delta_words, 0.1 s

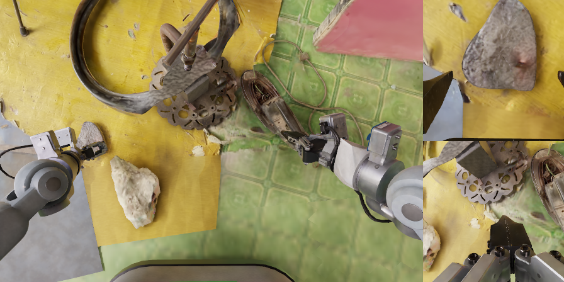R 187 644 84, -48 77 42, 87 37 31, 0. L -337 851 66, -10 94 31, 95 0 30, 100. Camera 909, 3 99 10, 100 -3 0

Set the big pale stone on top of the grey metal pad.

R left 24 down 22 near 4 tipnear 4 ccw 1 tipleft 2 L right 10 up 14 near 10 tipnear 1 cw 1 open 1
